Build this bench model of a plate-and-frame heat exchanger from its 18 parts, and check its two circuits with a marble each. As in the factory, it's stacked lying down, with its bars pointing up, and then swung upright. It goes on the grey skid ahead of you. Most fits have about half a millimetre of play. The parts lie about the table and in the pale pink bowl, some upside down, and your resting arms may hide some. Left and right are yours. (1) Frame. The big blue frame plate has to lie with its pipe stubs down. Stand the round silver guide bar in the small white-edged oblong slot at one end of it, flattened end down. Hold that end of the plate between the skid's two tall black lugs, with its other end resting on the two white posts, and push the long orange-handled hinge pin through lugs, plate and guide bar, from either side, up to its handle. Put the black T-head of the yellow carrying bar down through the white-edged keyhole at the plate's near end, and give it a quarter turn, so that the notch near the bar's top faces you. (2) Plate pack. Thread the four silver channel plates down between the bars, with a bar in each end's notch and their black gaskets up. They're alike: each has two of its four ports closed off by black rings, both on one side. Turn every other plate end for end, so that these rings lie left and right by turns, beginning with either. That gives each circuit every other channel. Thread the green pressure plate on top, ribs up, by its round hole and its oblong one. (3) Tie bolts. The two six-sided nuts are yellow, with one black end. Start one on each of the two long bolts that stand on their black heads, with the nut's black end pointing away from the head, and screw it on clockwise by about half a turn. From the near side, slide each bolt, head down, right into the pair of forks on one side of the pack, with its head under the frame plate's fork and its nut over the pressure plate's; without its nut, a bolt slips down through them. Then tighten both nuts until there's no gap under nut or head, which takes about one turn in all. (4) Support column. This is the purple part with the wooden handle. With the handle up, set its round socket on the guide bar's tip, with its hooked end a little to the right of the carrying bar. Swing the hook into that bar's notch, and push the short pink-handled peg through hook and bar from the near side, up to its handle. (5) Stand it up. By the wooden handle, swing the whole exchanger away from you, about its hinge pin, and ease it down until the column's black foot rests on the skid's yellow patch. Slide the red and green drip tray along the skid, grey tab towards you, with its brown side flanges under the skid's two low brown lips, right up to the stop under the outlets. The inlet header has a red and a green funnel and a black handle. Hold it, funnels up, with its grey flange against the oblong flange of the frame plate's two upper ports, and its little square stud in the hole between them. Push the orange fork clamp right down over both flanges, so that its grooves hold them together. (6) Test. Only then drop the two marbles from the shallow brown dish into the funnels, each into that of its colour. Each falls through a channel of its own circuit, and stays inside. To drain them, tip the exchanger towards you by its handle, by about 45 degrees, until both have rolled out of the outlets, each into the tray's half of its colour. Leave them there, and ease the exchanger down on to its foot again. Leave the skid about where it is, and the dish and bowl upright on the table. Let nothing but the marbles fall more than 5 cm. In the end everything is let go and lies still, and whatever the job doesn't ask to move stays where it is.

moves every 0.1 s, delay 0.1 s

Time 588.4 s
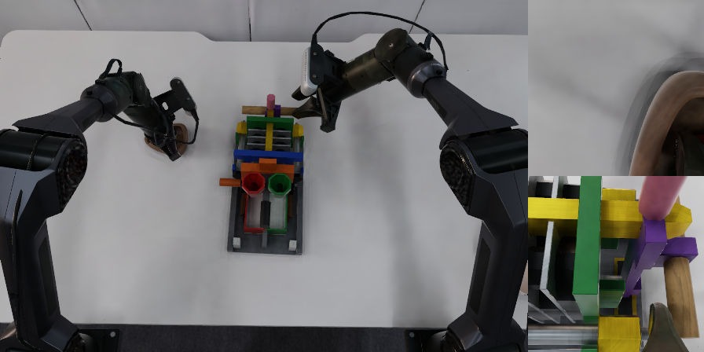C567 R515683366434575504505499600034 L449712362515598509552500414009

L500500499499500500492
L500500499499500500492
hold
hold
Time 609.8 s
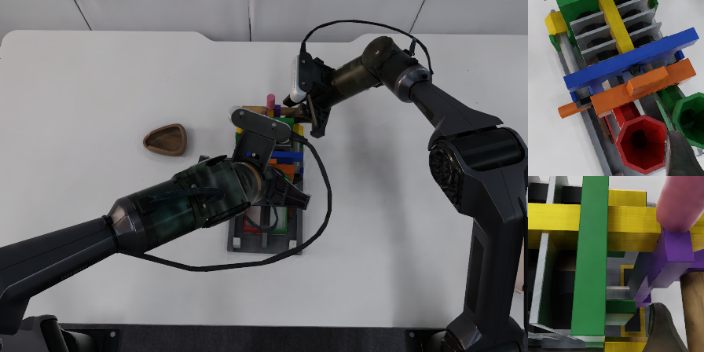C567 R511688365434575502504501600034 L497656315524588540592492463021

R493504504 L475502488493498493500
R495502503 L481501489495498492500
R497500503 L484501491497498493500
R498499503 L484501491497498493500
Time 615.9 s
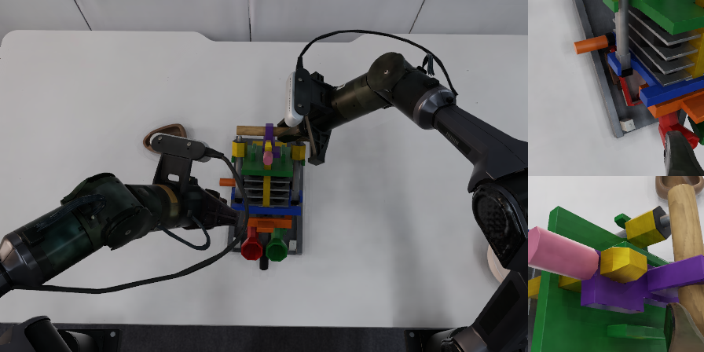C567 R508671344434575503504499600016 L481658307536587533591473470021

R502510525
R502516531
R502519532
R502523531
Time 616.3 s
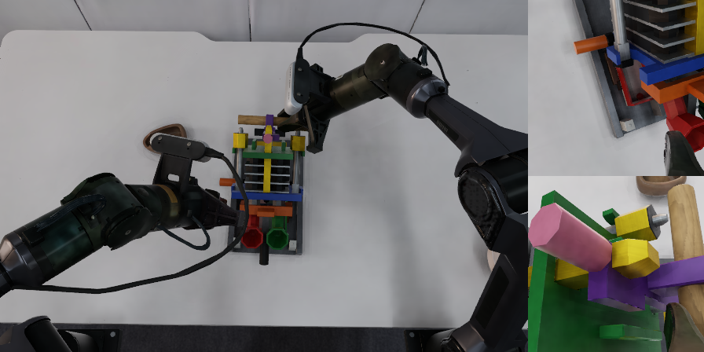C567 R508676354434575505507499600016 L481658307536587533591473470021

R501523525500497500490
R501516515500497500490
R501512511500497501490
R501510509501497501490
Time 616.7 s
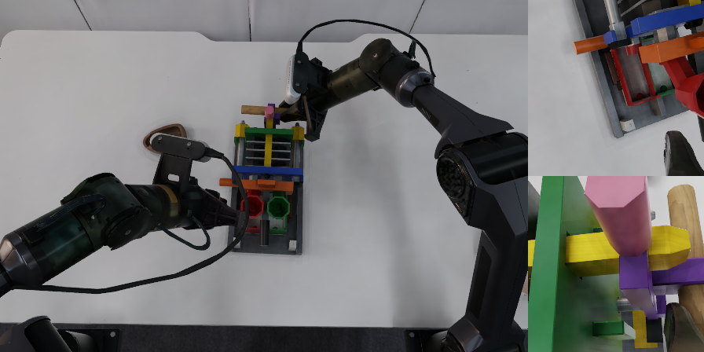C567 R509683362435576505508500600016 L481658307536587533591473470021

R500510509501497501490
R500506505500497501490
R499504503500497501490
R499502502500496502490
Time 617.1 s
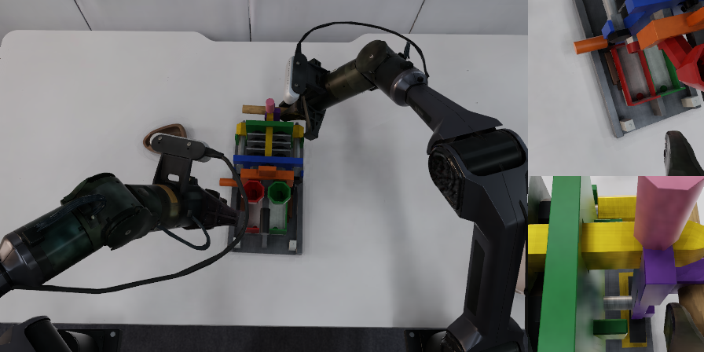C567 R509688365435576506508499600016 L481658307536587533591473470021

R499500501500496502490
R499500501500497502490
R499500501500497502490
R499502501500497502490
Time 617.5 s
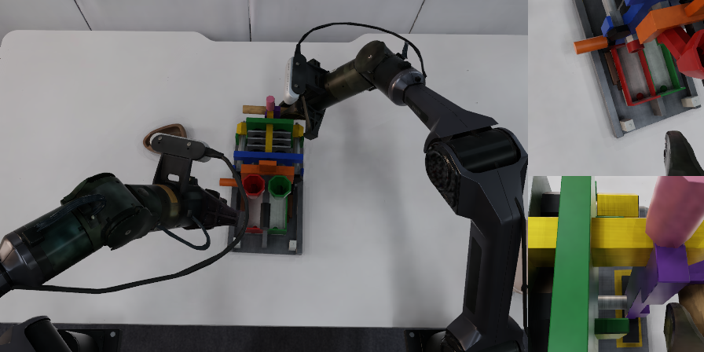C567 R509689366435576506507498600016 L481658307536587533591473470021

R499505502499497502490
R499504501
R499503500
R499503499
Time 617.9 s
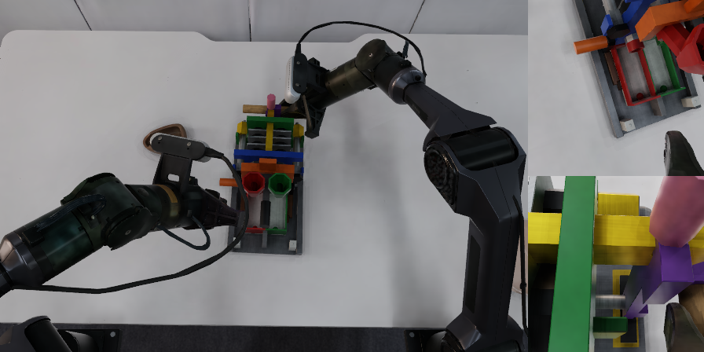C567 R509689366435575505505498600016 L481658307536587533591473470021

R500503500
R500503499
R500503499
R499503499
R499502499
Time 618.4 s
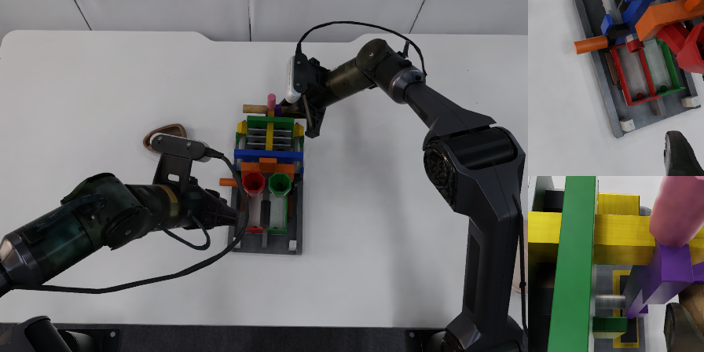C567 R509690366434575504505499600016 L481658307536587533591473470021

R500502500
R500502499
R500502499
R500502499
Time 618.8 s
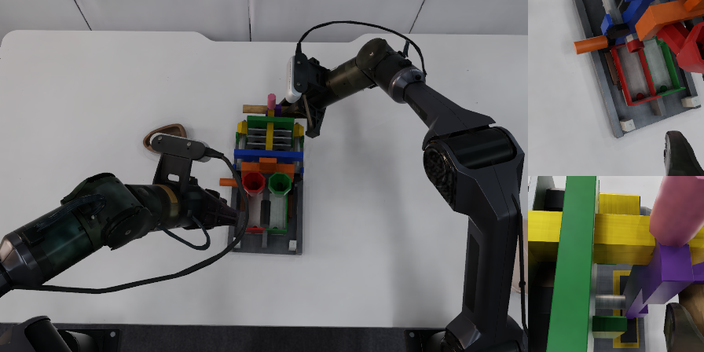C567 R509690366434575504504499600016 L481658307536587533591473470021

R500502499
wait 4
R500501500500501500517
R500501500500501500517
R500501499500500499513
R500498499
R500495499
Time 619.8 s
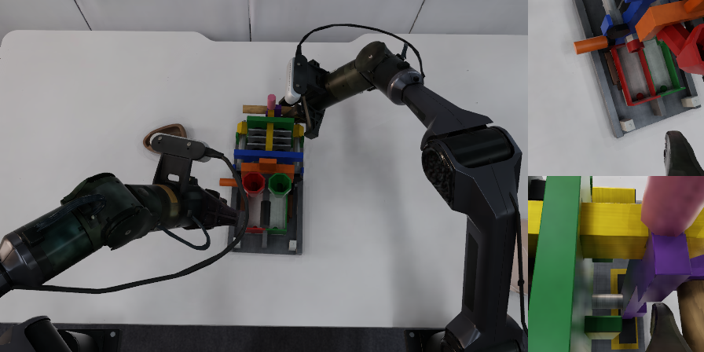C567 R509692367434575504506499600032 L481658307536587533591473470021

R500495499
R500495499
R500495499
R499495499
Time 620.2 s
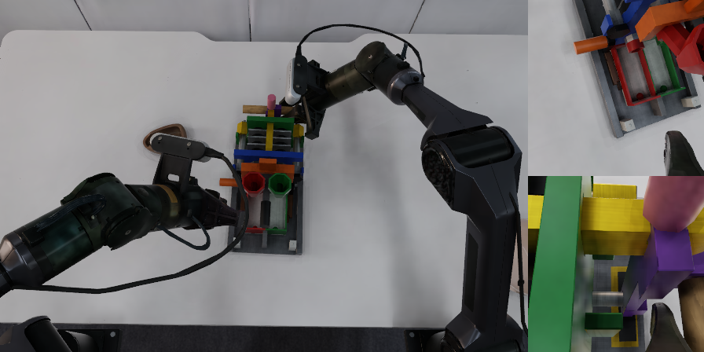C567 R509692367434575504505499600032 L481658307536587533591473470021

R499495499
R499496500
R499497500
hold
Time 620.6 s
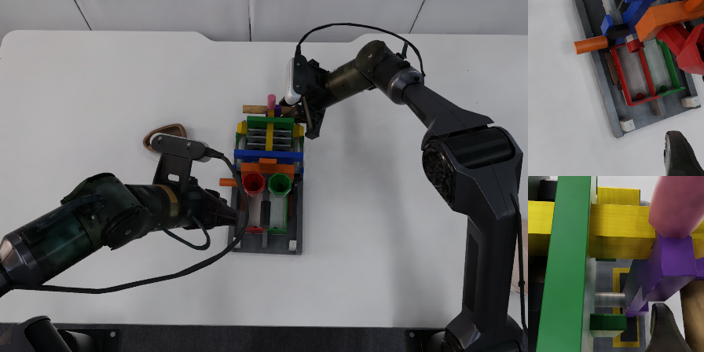C567 R509691366434575504504499600032 L481658307536587533591473470021

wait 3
R508492499
R515485497
R521479496
R526479496499500500500
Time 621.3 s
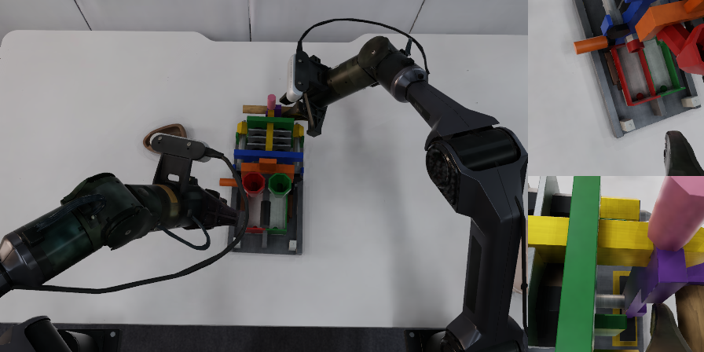C567 R511685366434575505504497600032 L481658307536587533591473470021

R527481496
R527481495
R524474485496504496500
R521466477495507494500
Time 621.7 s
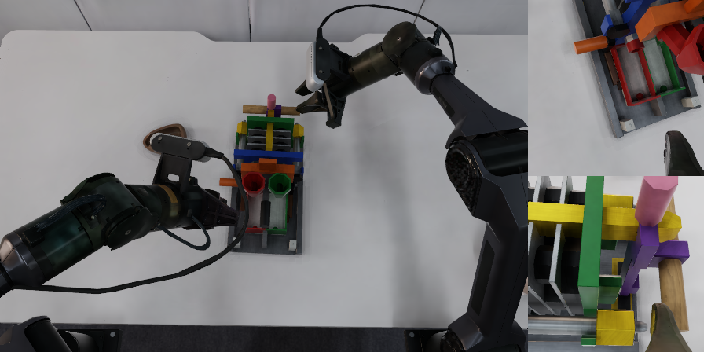C567 R519677365434575505504498600032 L481658307536587533591473470021

R514463465495514492500
R507464456495518491500
R502473455497519492500
R501481460499518493500
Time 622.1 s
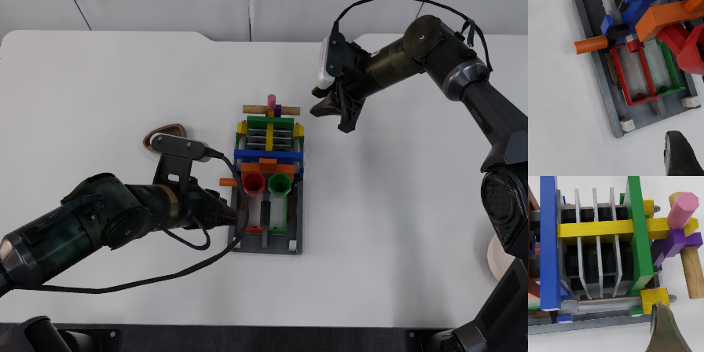C567 R522662352443581510519501598032 L481658307536587533591473470021

R503487466500517495500
R504490467501517497500
R505491465503517498500
R505491465503517499500
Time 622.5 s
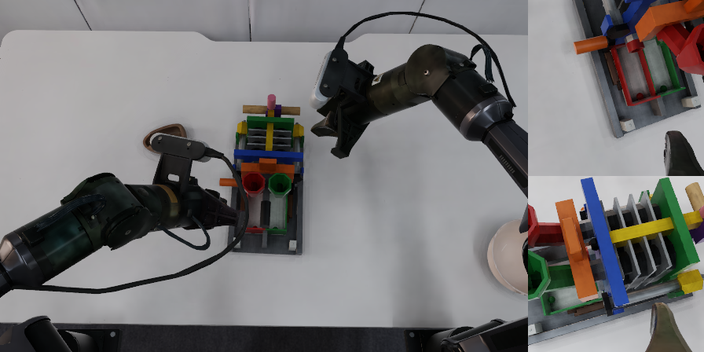C567 R523656339450584520536499593032 L481658307536587533591473470021

R507493465504517501500
R508494465505517503500
R509496466506516504500
R510498466506515506500
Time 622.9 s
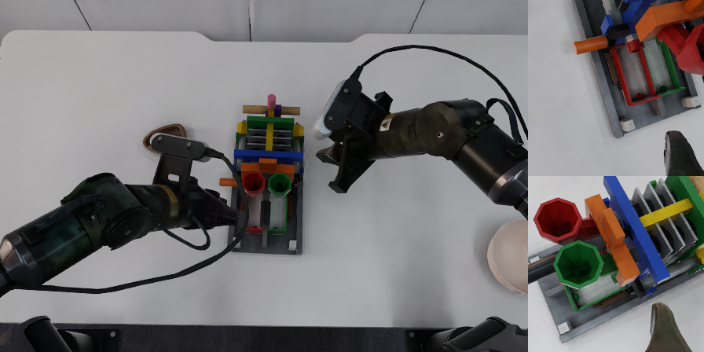C567 R525652325453582533551495586032 L481658307536587533591473470021

R511499466507514508500
R510500470506512508500
R510502472506511510500
R509503474506510511500
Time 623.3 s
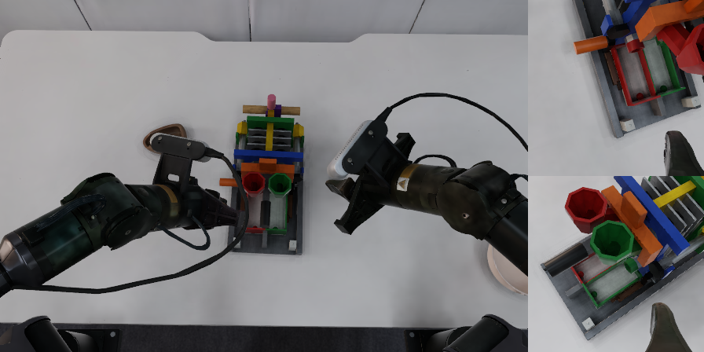C567 R528651313451576544563495578032 L481658307536587533591473470021

R508504477506508511500
R506503485505506509500
R505504489504505508500
R503504490503503508500
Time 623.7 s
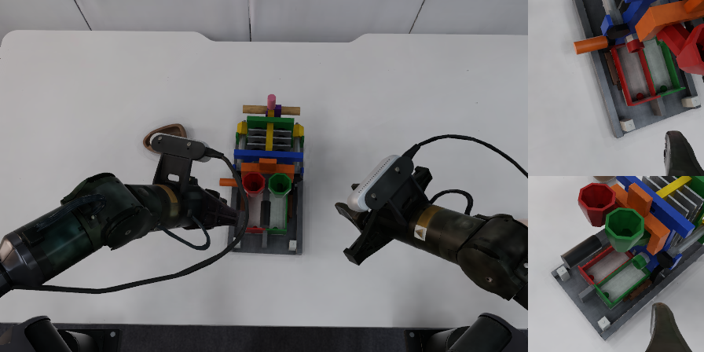C567 R531652306448568551569499573032 L481658307536587533591473470021

R503504490503503507500
R502504492503502506500
R502504494502502506500
R501503495502502505500
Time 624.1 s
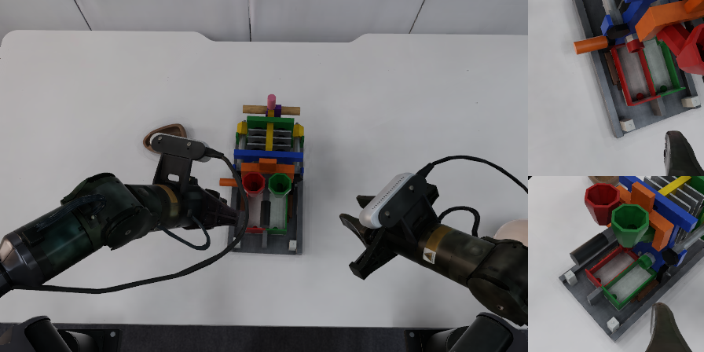C567 R533653302445564553571503571032 L481658307536587533591473470021

R501503494502501505500
R501503494502502505500
R500503496502501504500
R499502499502501502500
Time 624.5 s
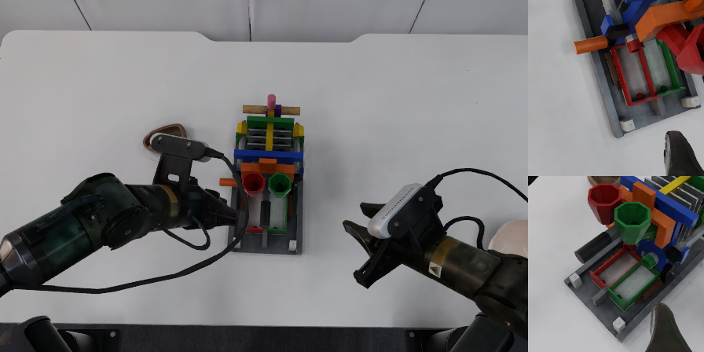C567 R533653300443561555572505569032 L481658307536587533591473470021

R499501501
R499501502
R498502501
R498502501
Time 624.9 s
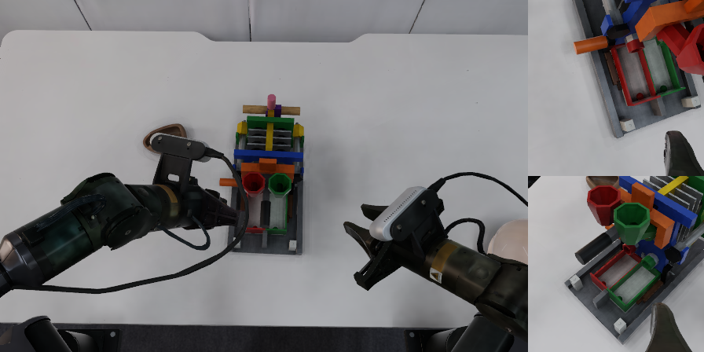C567 R534653300443560556573505569032 L481658307536587533591473470021

R498501501
hold
hold
hold
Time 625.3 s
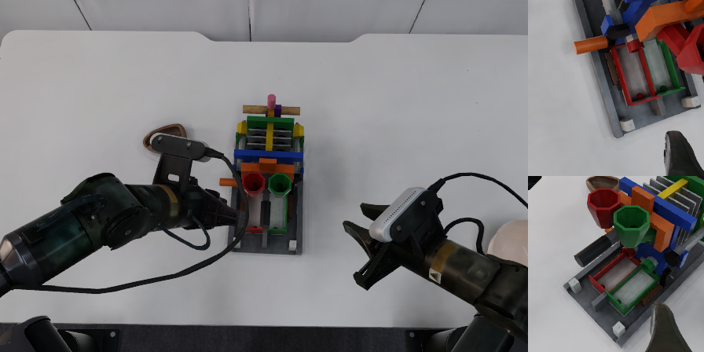C567 R533653300442559557572504569032 L481658307536587533591473470021

hold
hold
hold
hold
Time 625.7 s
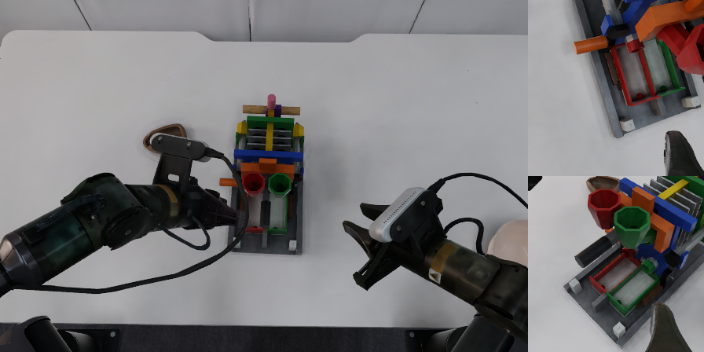C567 R533653300442559557572504569032 L481658307536587533591473470021

hold
hold
hold
hold
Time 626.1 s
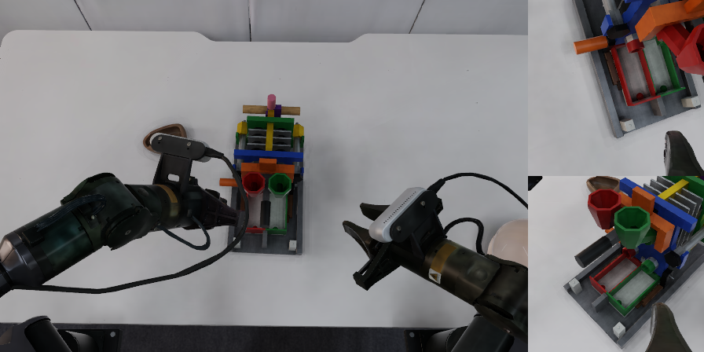C567 R533653300442559557572504569032 L481658307536587533591473470021

hold
hold
hold
hold
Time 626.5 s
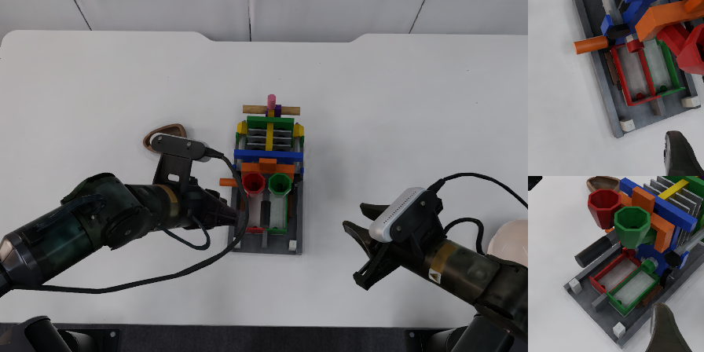C567 R533653300442559557572504569032 L481658307536587533591473470021

done
